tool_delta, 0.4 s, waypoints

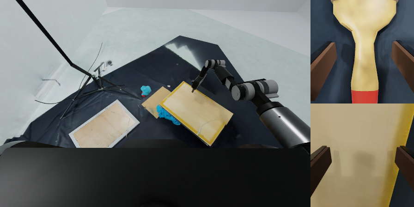R 375 796 623, 0 100 0, 64 0 77, 58. L -998 900 -166, -9 92 39, 97 0 23, 49. Base. Camera 929, 0 86 51, 100 0 0

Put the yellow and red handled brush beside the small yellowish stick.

R500500500500500500499 L496500509500500500501 B500500500
